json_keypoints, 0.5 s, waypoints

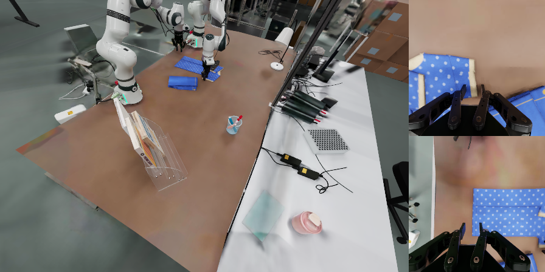R 7 127 115, 0 0 -100, 99 12 0, 41. L 353 13 14, 0 0 -100, -1 -100 0, 41. Camera 857 -1154 869, -20 55 -81, 89 45 9
{"right": {"points": [7.6, 126.8, 235.1, -22.7, 123.1, 115.2, 37.3, 130.4, 115.0]}, "left": {"points": [352.5, 13.2, 134.3, 352.7, -17.1, 14.3, 353.2, 43.8, 14.3]}}

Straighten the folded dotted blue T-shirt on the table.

{"right": {"points": [7.7, 127.2, 235.2, -22.5, 123.5, 115.3, 37.1, 130.7, 115.1]}, "left": {"points": [354.5, 14.2, 134.6, 354.0, 4.8, 14.5, 354.0, 24.8, 14.6]}}
